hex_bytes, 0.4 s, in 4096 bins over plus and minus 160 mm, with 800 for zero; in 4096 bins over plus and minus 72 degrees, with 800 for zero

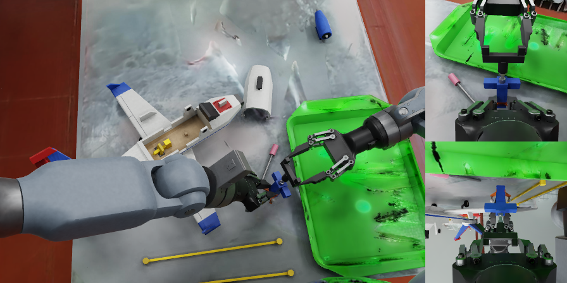R 172 771 279, -91 19 -38, 38 -5 -93, 60. L 131 846 257, 63 75 20, 38 -7 -92, 18. Camera 900, 0 91 41, 100 0 0

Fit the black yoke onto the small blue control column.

8BE80086D800800800D15800800800800800800FFF
